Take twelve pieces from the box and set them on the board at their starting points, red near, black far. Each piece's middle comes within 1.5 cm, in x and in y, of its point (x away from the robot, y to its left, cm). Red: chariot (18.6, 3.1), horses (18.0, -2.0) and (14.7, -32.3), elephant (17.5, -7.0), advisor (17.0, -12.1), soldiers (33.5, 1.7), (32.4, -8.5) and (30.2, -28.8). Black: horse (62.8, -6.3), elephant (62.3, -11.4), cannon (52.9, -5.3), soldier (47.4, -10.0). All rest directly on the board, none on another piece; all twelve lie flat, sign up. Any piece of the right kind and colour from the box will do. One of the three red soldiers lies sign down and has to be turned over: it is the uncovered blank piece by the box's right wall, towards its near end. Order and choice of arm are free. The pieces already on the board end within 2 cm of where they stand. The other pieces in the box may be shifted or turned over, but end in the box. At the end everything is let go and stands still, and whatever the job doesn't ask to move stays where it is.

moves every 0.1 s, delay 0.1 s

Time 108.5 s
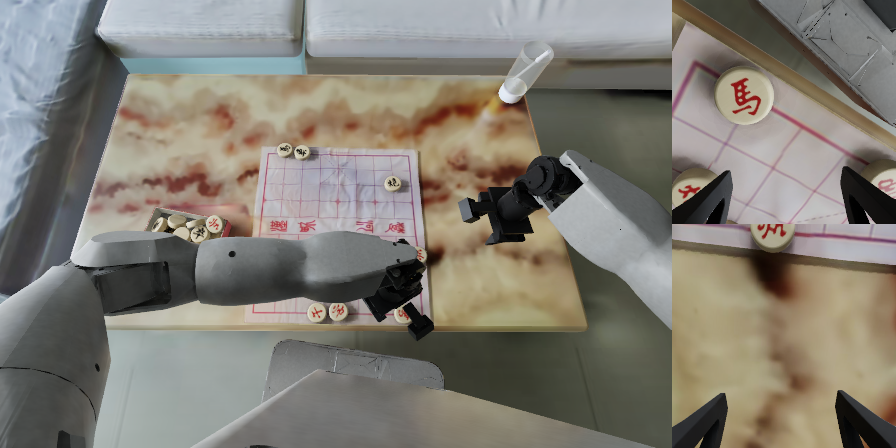C568 R583675316486599494490504599067e645610225 L529692277502599486417494445067e421626272 E508568

L474495512500495503500
L474496508499495503500
L471495508499493503500
L464494511499492503500e472482500
L471498509500494503500e479484503
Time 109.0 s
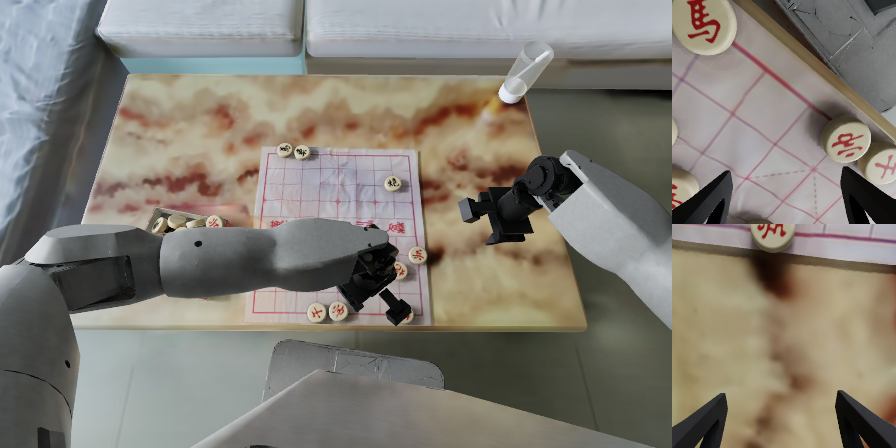C568 R583675316486599494490504599067e645610225 L515689282499599485424490436067e410620272 E508568

L472498510500495503500
L472495511500494503500
L465494511499492504500
L472497509500494503500
L473497508500494503500
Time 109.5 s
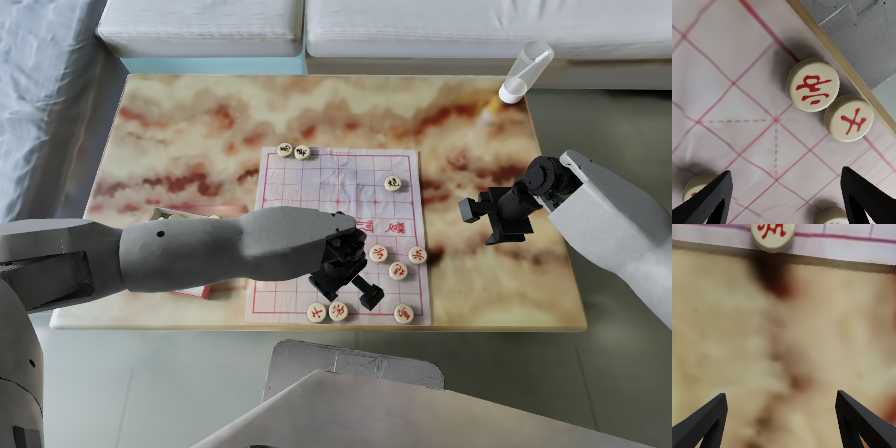C568 R583675316486599494490504599067e645610225 L500689287495599484433485428067e399613271 E508568

L471496508499493503500
L465495511499492503500
L472497509500494503500
L472498507499494503500e484485498
L471498507499493503500e483484497
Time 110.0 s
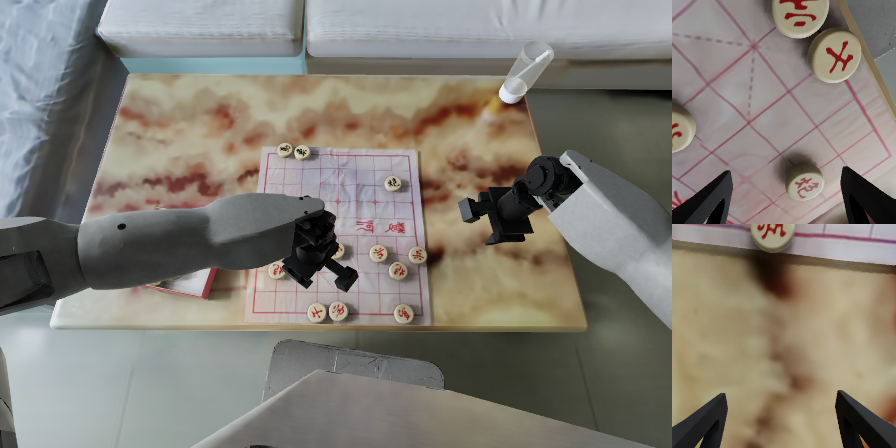C568 R583675316486599494490504599067e645610225 L486687293492598484442482420067e390607268 E508568

L464496510499492504500
L472495512501494503500
L474495511500494503495
L471497509499494503495
L465496511499492503491
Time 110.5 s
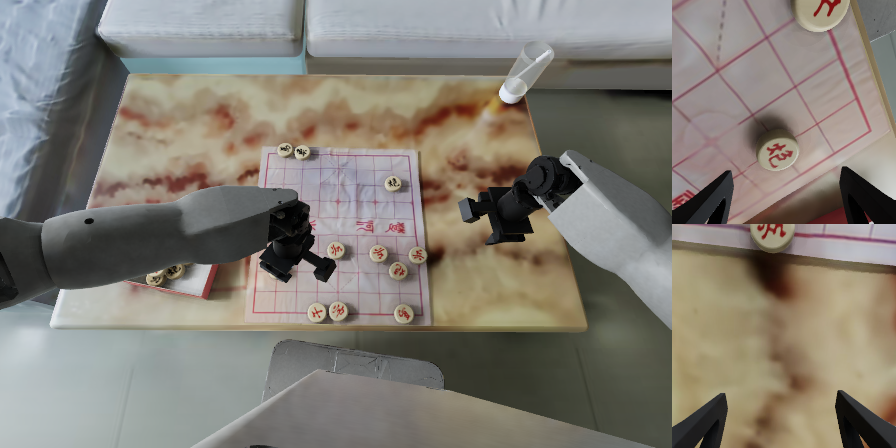C568 R583675316486599494490504599067e645610225 L473686295489598481452478415064e383601265 E508568

L471497510500494503494
L472498509500494503500
L471498508499493503500
L465497510499492504500
L471497510500494504500
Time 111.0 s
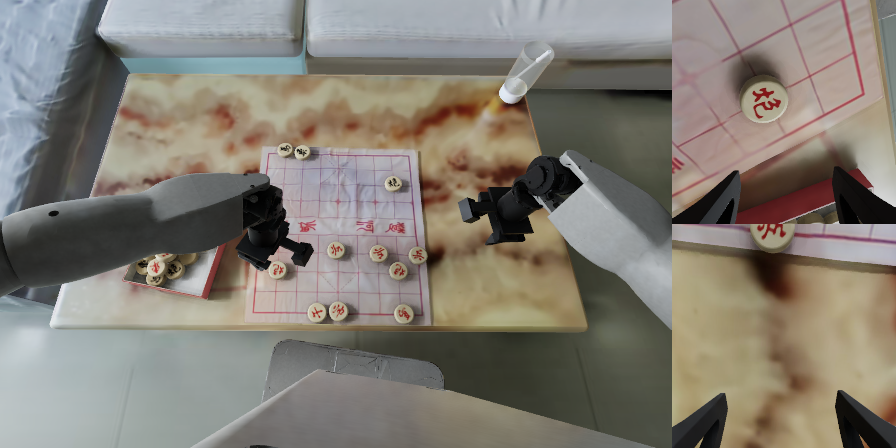C568 R583675316486599494490504599067e645610225 L459684301487597479463475411057e378595262 E508568

L472497508499494503500
L471497509499493503500
L465496512499492504500
L472497509500494503500
L473497508499494502500
